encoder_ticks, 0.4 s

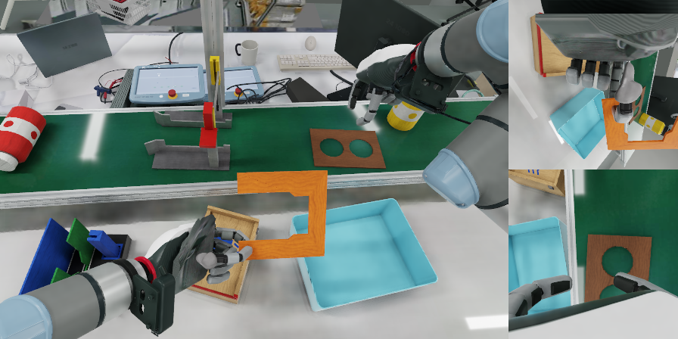R joints 67 -61 113 -84 -262 -262, 662 -268 350, -14 32 -94, 99 1 -15, 43, tips -27 89 211, -26 152 213, -33 93 138, -54 91 136, -77 93 132. L joints -14 -101 -127 -131 282 172, 368 -17 276, -3 -100 6, 70 -6 -72, 2, tips 4 119 189, 7 137 191, 21 107 130, 41 110 127, 63 116 119. Camera 182 11 825, 56 -6 -83, -4 -100 5
2805,1358,3339,1089,-928,-935,43,-27,89,211,-26,152,213,-33,93,138,-54,91,136,-77,93,132,1889,894,599,560,5261,4002,2,4,119,189,7,137,191,21,107,130,41,110,127,63,116,119

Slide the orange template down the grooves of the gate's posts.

2793,1227,3381,1210,-623,-629,48,-27,89,210,-26,151,213,-33,93,138,-54,91,136,-77,93,132,1889,894,599,560,5262,4002,0,4,119,189,7,137,191,21,107,130,41,110,127,63,116,119
